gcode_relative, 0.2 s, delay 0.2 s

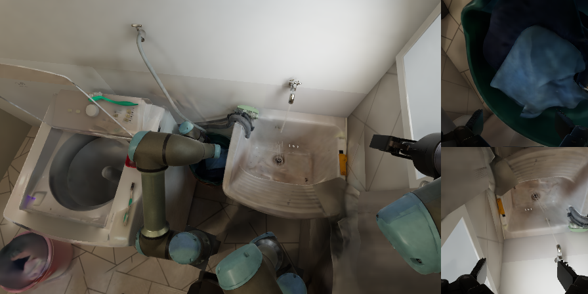R 387 -264 1038, 46 3 -89, -1 100 3, 87. L 553 324 191, 6 -43 -90, 45 82 -36, 87. Camera 98 -8 1525, 34 22 -92, 33 -94 -10

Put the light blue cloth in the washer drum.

T1 G91 G1 X0.0 Y0.0 Z0.0 A0.0 B0.0 C0.0 S87.6
T2 G91 G1 X-1.5 Y-0.2 Z-14.2 A0.0 B0.0 C0.0 S87.6
